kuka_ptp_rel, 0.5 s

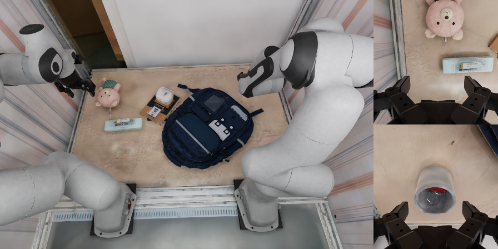R joints -18 17 9 -142 -17 181 144, 564 -364 94, 39 -2 -92, 4 100 -1, 85. L joints -28 -25 45 -146 21 126 -44, 400 433 235, 0 0 -100, 0 -100 0, 85. Camera -163 -24 951, 48 1 -88, -3 -100 -2

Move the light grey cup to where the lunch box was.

R: PTP_REL {A1 2.62, A2 2.11, A3 -2.79, A4 0.30, A5 -0.49, A6 2.05, A7 0.45}
R: GRIP(84.7)
L: GRIP(85.0)
